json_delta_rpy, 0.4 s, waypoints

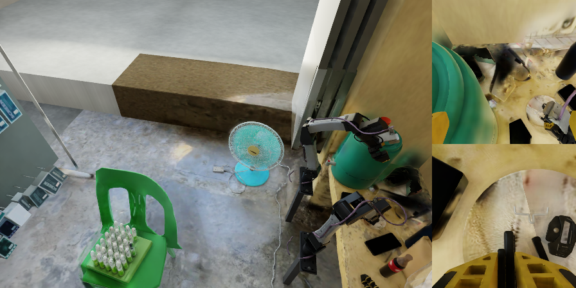R 320 38 37, 34 51 -79, 81 -58 -3, 13. L 272 178 404, 83 1 -56, 0 -100 -2, 94. Camera -363 -806 1328, -15 67 -73, 98 22 0

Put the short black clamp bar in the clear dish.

{"right": {"position": {"x": 9.6, "y": -2.8, "z": 2.4}, "rotation": {"roll": -0.1, "pitch": -1.5, "yaw": -1.2}, "grip": 0.00}, "left": {"position": {"x": 0.0, "y": 0.1, "z": 0.2}}}
